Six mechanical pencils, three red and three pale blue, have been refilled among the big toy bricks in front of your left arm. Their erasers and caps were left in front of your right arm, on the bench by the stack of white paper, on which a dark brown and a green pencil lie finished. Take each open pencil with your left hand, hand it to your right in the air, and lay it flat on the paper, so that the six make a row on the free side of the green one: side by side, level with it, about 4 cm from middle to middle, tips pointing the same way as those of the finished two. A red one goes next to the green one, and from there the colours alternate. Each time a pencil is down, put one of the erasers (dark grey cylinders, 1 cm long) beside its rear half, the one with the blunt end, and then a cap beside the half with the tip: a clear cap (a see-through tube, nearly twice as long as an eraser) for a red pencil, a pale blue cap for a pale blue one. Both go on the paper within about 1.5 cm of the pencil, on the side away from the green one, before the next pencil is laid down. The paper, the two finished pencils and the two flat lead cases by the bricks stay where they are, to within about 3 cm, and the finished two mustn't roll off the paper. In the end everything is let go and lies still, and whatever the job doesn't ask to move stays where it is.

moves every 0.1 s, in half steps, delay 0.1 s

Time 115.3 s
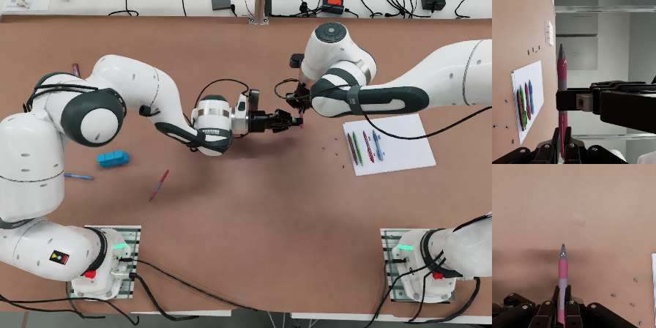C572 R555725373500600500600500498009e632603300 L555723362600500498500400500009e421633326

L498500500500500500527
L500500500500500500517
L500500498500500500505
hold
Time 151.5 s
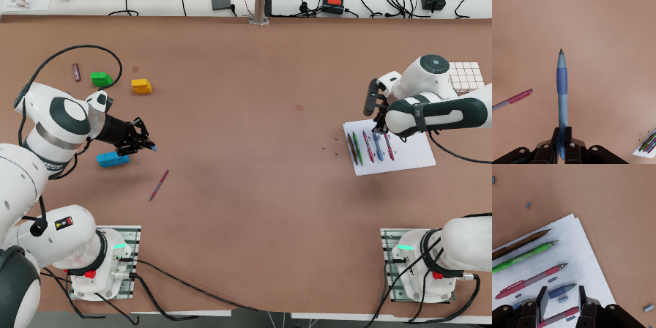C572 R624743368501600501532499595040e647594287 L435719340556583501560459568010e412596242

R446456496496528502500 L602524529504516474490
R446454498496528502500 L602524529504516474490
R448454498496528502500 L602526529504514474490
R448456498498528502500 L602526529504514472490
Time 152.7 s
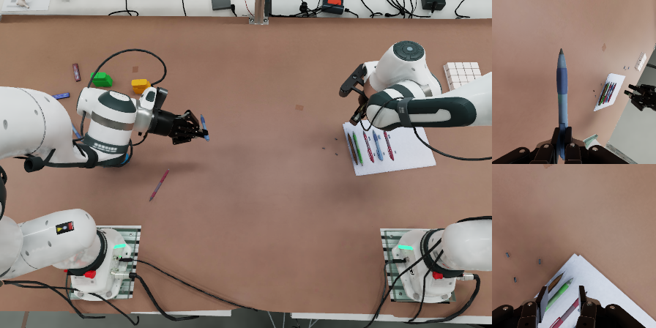C572 R604733370501600501568498574040e643594285 L478718350583556500551424540010e399592276

R446458496496528504500 L604536527506508476490
R446460496496526504500 L604538527506508476490
R444460496496526504500 L602540529506506476490
R442462496496528504500 L602542529506506476490
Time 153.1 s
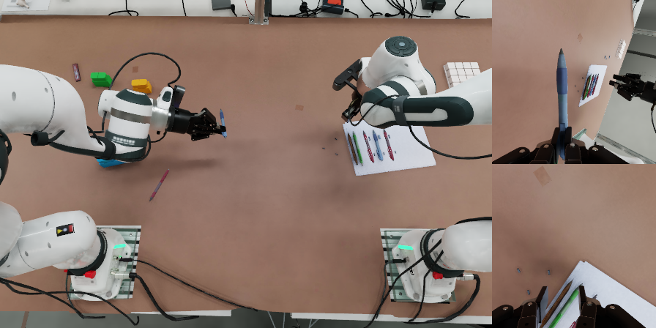C572 R597730371501600502577498564040e641594284 L492718353590544499543415530010e396596290

R440462496494528504500 L602546527506506476490
R440464496494528502500 L602548527508504476490
R440464498494526502500 L600550527508504478490e509590626
R440468498494526504500 L598554527508502478490e517594618
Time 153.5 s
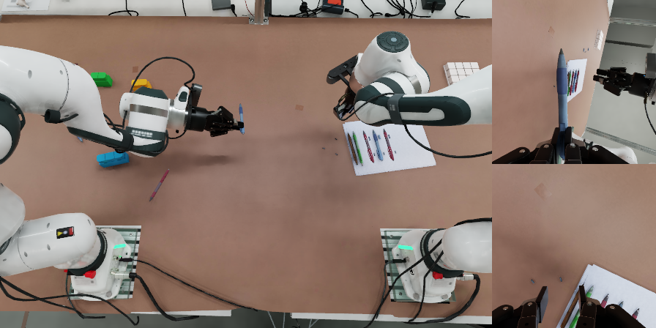C572 R591726371501600503585498552040e640594284 L507717356595532498531407519010e394603305

R440470500494526504500 L598556525508502480490
R440474500494526504500 L598556523508502478490
R440474502492526504500 L598556519508502478490
R438474502492526502500 L596558519508502476490
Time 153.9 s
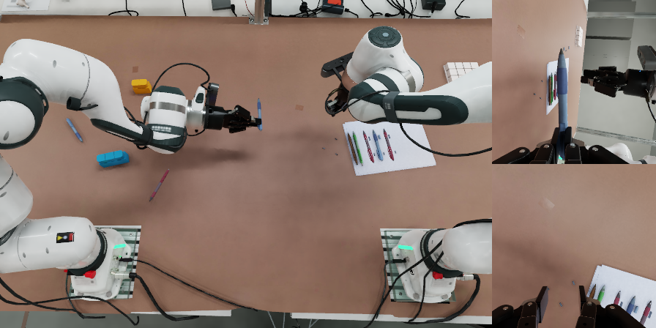C572 R584722371501600503592498540040e639594284 L521717359598520498520402509010e397612316

R438474502492526502500 L596560517508502478490
R436476501494524502500 L596562515508502478490
R424474503494532502500 L598564511502500480490
R410474503494538502500 L598566509498498480490
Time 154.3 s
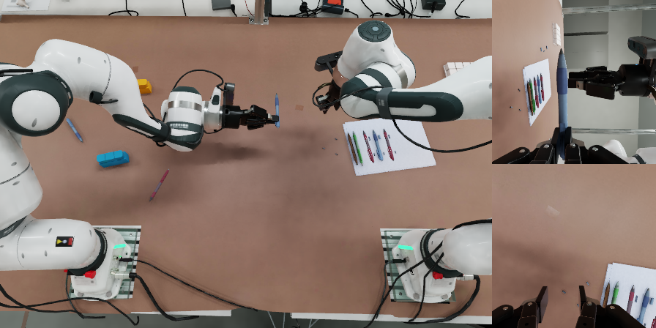C572 R576719372500600502597499526040e638595286 L535715361600507497507400498010e402622324

R400478505494544500500 L588570505494498488490
R400484505494542500500 L574572503490498496490
R420492505494532500500 L552572500490498502490
R436506505494520500500 L538572500490498506490
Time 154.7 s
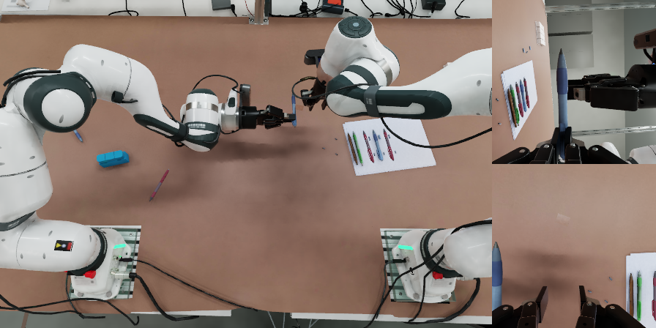C572 R564717372500600502600500504040e635597290 L548715362600498497498400496010e407631329

R450514506494510500500 L526572498490498508490
R460516504496504500500 L520574496490498510490
R460516502 L520570494490498508490
R458516500 L526566490490500506490
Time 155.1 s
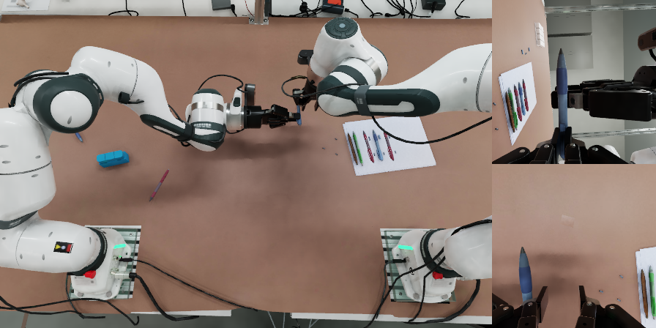C572 R560720373502600502600499497039e633599294 L551716363600498498498400496010e410633330

R456512498 L528564488490500506490
R454512498496498506500 L526562488490500506490
R452512498496498506500 L524560486490500506490
R450512498498498506500 L522556486492500504490
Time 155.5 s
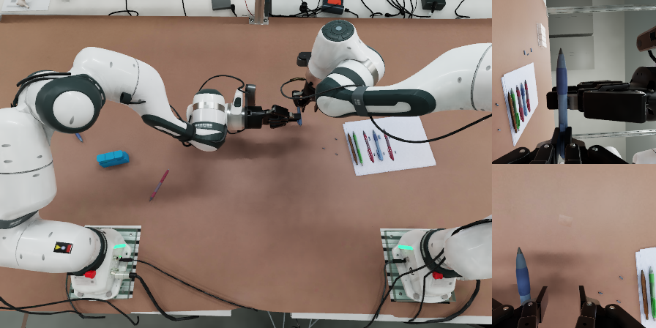C572 R561722373503600501600497497039e632600295 L552717363600498498498400497010e410634330

R450510498498498506500 L522554486492500504490
R450508498498498508500 L522554486492502504490
R450504498498498508500 L522554486492502504490
R450502498498498508500 L522554486492502504490
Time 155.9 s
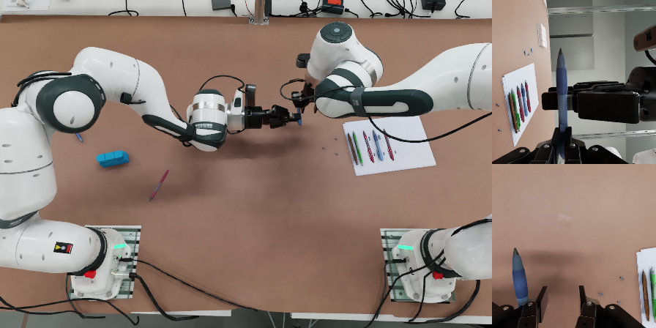C572 R561724373503600501600497497039e632601296 L552717364600498499498400497010e410634330

R450502496498498508500 L522554484492502504490
R450502496498498508500 L522554484492502504490
R450500496498498508500 L520552484492502504490
R450498498498498508500 L516550486492500506490
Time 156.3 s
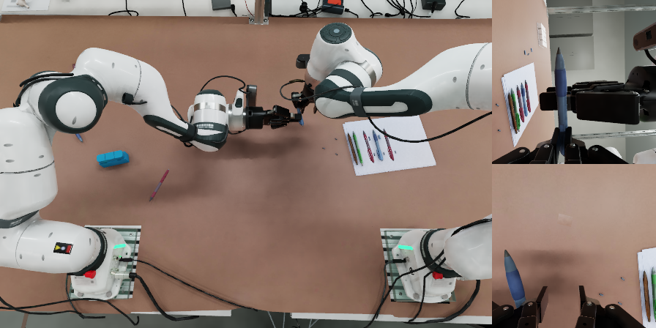C572 R561725373503600500600497497039e632601297 L553718363600498498498400497010e411635331

R450496498500498508500 L510546488492500506490
R452492500500498508500 L506542490492500506490
R458492500500498506500 L502536494494500504490
R466492498 L498530500494500504490
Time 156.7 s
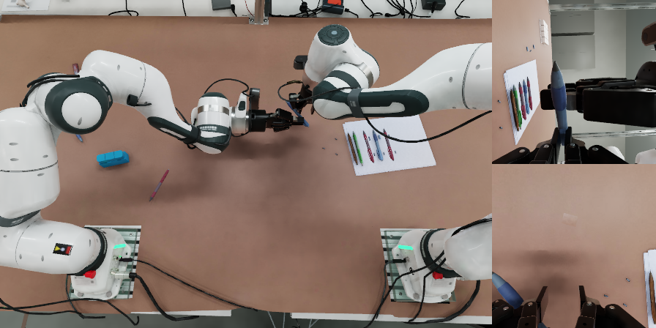C572 R558726373502600501600498497039e631602298 L555721361600499498499400498010e413637331

R478494496 L494524506
R490498494 L490516508
R498498494 L490508508
R502498494 L490502504
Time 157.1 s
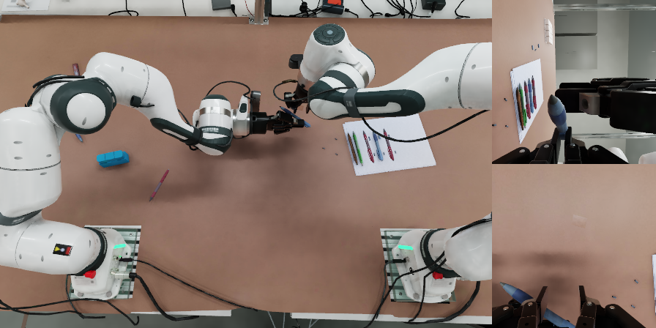C572 R554725373500600501600500498039e630602299 L556724361600500498500400500010e413639332

R504498492 L492498502
R504500492 L494496500
R506500492 L494496498
R506500492 L494496498
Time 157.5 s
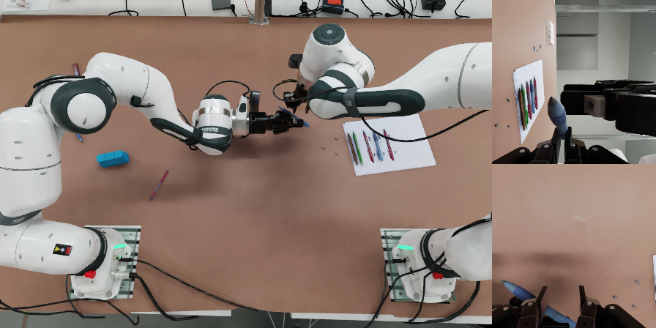C572 R554725373500600501600500498039e630603299 L555725362600500498500400501010e413640332

R506500494 L494496500
R504500494 L494496500
R504500496 L496496500
R502500496 L496494500
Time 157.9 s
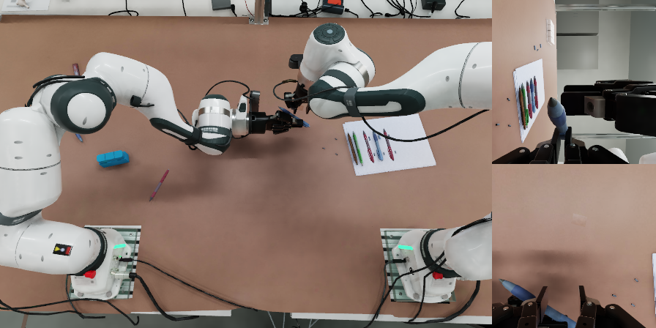C572 R554725373500600500600500498039e630602299 L555725362600500498500400501010e413640332

L498494498
L498494498
L498494498
L476494498
L454494500
L428494497502500504490
L412494493500500506490
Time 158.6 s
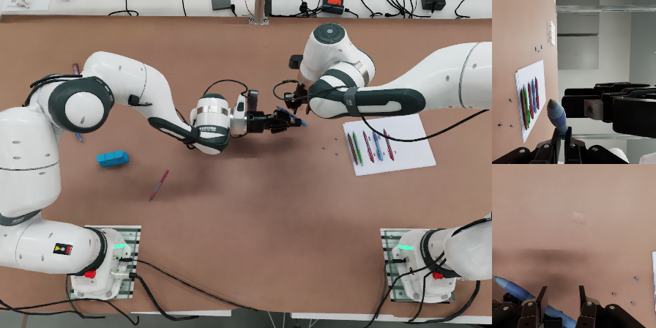C572 R554725372500600500600500497039e630602299 L552725363600501498501400501010e411638332

R504484504 L412494483502502522490
R506470508 L420496471502504536490
R508456510 L430496463502504550490
R508444512 L436494457502506556490
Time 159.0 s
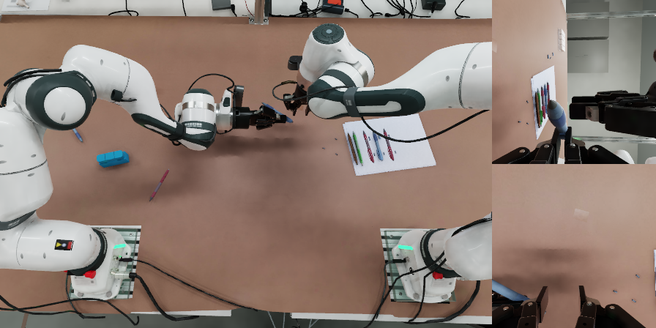C572 R553724371500600498600500498039e630602298 L540726366599511500511401501010e406631329

R508442512 L438492456502506558490
R510446510 L436496455502504558490
R510456510 L436502457502504558490
R510464510 L438504458502504558490
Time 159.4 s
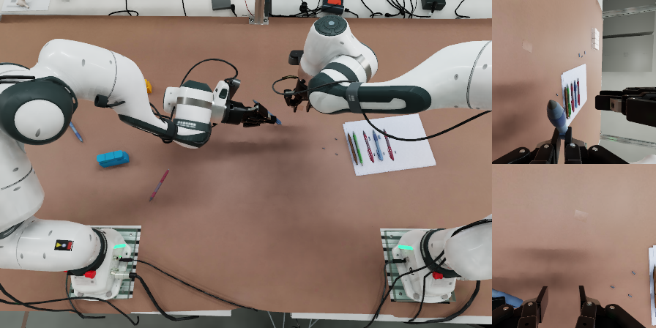C572 R553718371500600498600500498039e631601296 L531725365592539500539408501010e406616319

R510474512 L440504458502504558490
R510480512 L440504460502504558490
R510484512 L438506460502502556490
R510486512 L436506461502502556490
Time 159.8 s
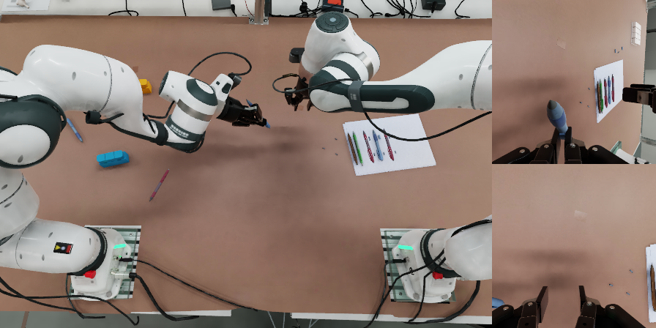C572 R553716371500600499600500499039e631600295 L523725362576565499565424500010e408608307

R510484512 L432508461502502556490
R508484512 L432508461502502556490
R508486510 L432512463502502556490
R506490506 L434516459500502556490
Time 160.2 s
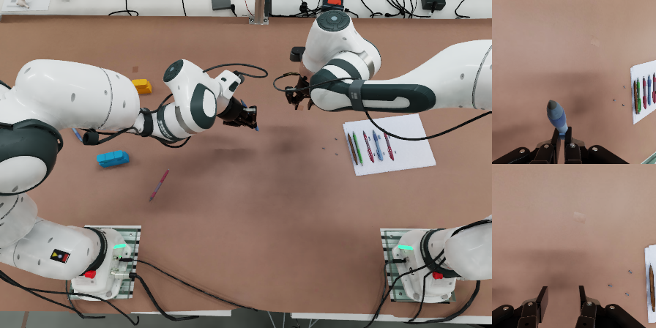C572 R554715372500600499600500498039e631600295 L514726360554584500584446499010e411602297

R504494502 L436524461500502556490
L438532466498502556490
L448544470498504556490
L460552476498504556490
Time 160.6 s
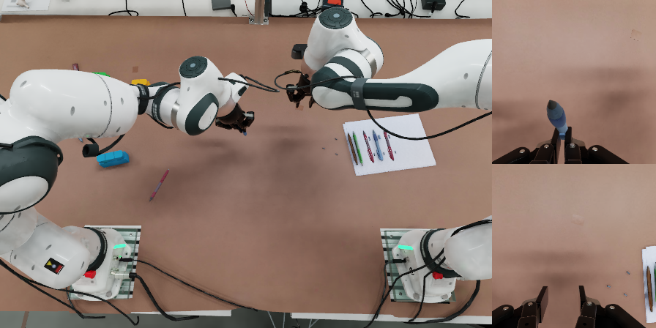C572 R554714372500600500600500498039e632599294 L504729357528596501596472500010e414600291

R500504500 L480564486498504548490
R500504500 L498580494498504540490
R500504500 L508600500496504526490
R500504500 L510612506494504518490
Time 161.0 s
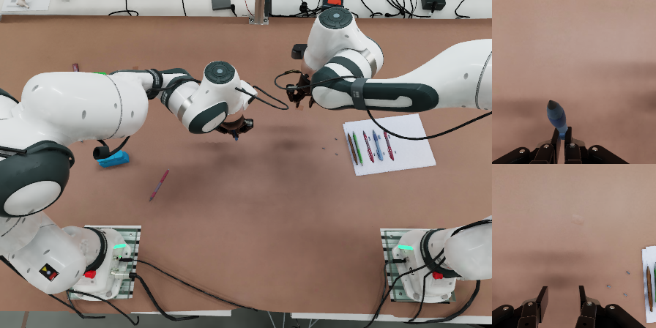C572 R554714372500600500600500498039e632599294 L499734355506600502600494500010e418602292

L510604510494504512490
L510590514496504508490
L512568512500506504490
L514552508500506504490
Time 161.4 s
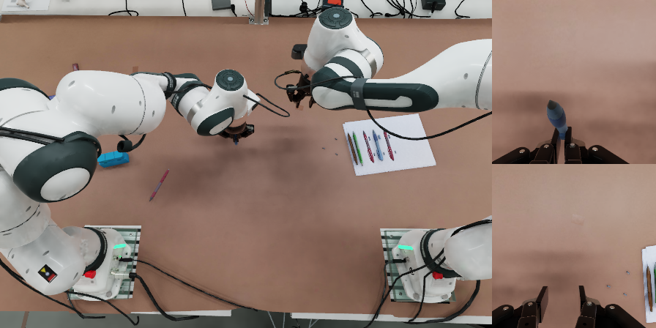C572 R554714372500600500600500498039e632599294 L499746356501600500600499501010e424607297

L512540508500506504490
L512534510500506504490
L512532514500506504490
L510534516500506504490
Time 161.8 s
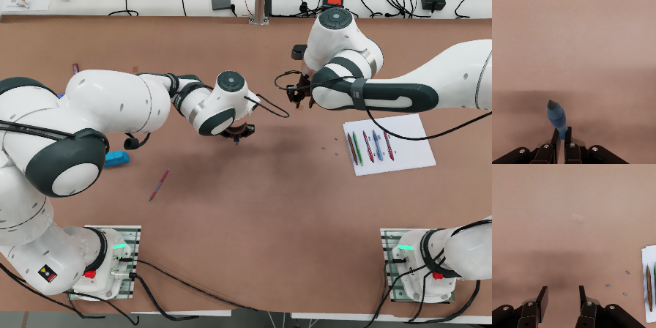C572 R555714372500600500600500498039e632599294 L499749358501600500600499501010e425610299

L510536516500506504490
L510538516498508504490
L510538516498508504490
L510538516498508504490
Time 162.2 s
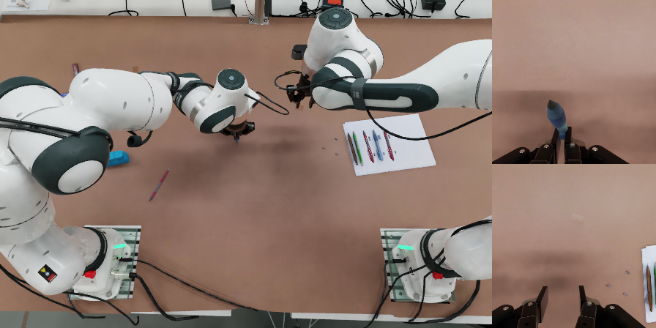C572 R555714372500600500600500498039e632599294 L499751361501600501600499502010e426611301

L508538516498510504490
L508538516498510504490
L506538516498510504490
L506538516498510504490
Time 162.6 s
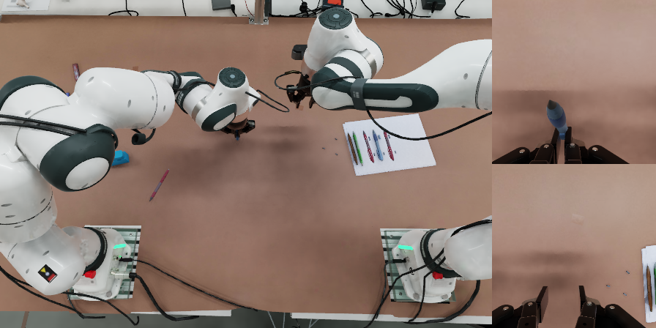C572 R555714372500600500600500498039e632599294 L499752363501600501600499502010e427613302

L506538518498510504490
L506538518498510504490
L506538518498510504490
L506538518498510504490
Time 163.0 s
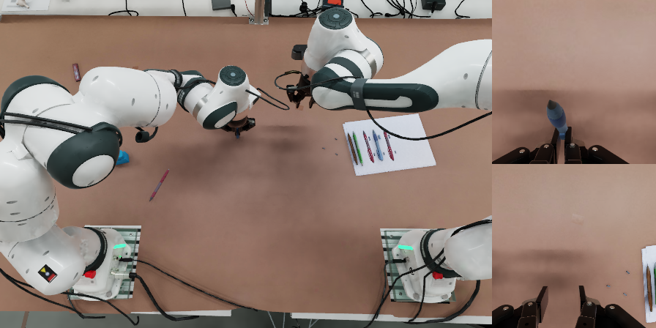C572 R554714372500600500600500498039e632599294 L500754366501600501600499503010e428615304

L506534512496510504490
L504534510496510504490
L504534510496510504490
L504534508496510504490
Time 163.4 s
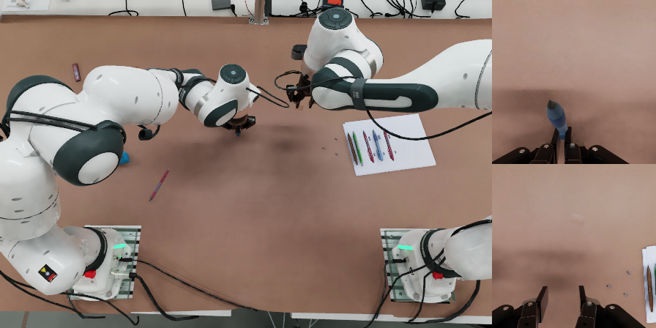C572 R554714372500600500600500498039e632600294 L500755369501600502600499503010e429616305

L502534508496510504490
L502536504496510504490
L502536502496510504490
L502536500496510504490
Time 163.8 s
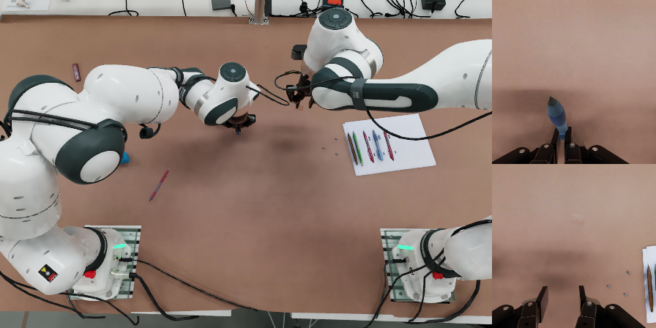C572 R554714372500600500600500498039e632600294 L500755370502600502600498503010e429617306

L502536498496510504490
L500536498496510504490
L500536498496510504490
L500536498496510504490
L500536498496508504490
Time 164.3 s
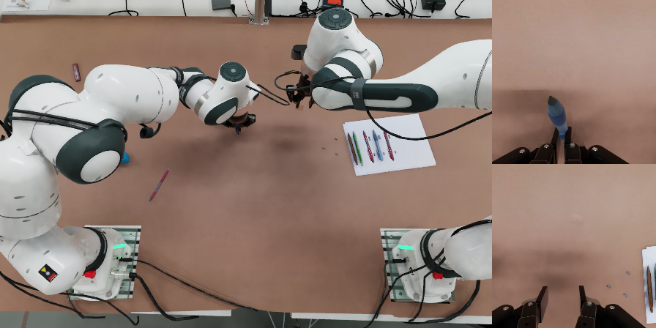C572 R554714372500600500600500498039e632600294 L500755371502600502600498502010e429617306

L500536496496508504490
L500536496496506504490
L500536496496506504490
L500536496496506504490
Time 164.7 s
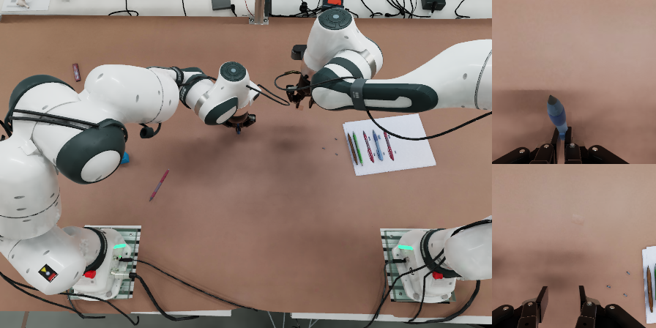C572 R554714372500600500600500498039e632600294 L500755371502600502600498501010e429617306

L500536496496506504490
L500536496496506504490
L500536496496506504490
L500518496496506504490
L500500496496506504490
L500496494492506504490
L500492492488506504490
L500494484476506504490
L504498476466504502490
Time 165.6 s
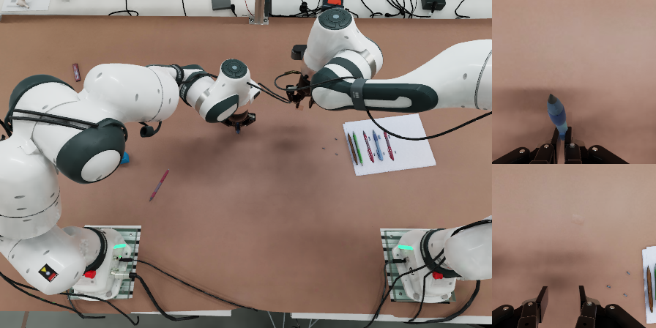C572 R554714372500600500600500498039e632600294 L499754371500600500600500500010e429617307

L510506468454504500490
L514514466448504498490
L520520464444504496490
L524524464442502496490
